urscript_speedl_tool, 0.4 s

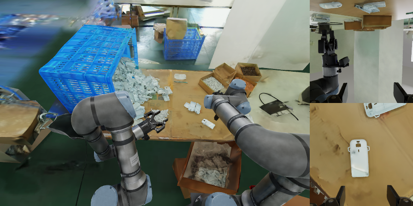R 460 862 580, 0 100 -1, 67 1 74, 64. L 68 758 509, 80 0 60, -60 0 80, 71. Camera 982, 2 78 63, 100 -2 0

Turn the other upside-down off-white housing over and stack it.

speedl(in_tool([-0.003, 0.003, -0.001, -0.02, -0.01, 0.00]), a=5) # right
rq_move(68) # right
speedl(in_tool([0.000, 0.000, 0.000, 0.00, 0.00, 0.00]), a=5) # left
rq_move(51) # left
